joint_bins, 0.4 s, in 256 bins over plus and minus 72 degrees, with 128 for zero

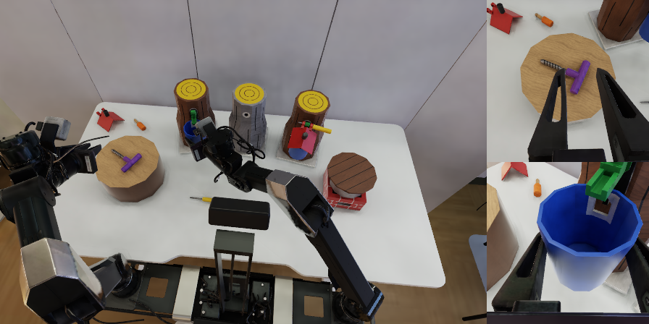R joints 53 136 -100 -21 -9 3, 400 166 149, 70 66 -26, 69 -73 0, 63. L joints 36 65 -69 40 -35 18, 235 381 270, 87 -8 -49, -6 -100 6, 28. Camera -154 -17 865, 55 4 -83, 10 -99 3

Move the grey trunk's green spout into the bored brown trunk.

127 131 122 131 129 128 58 128 128 128 128 128 128 75
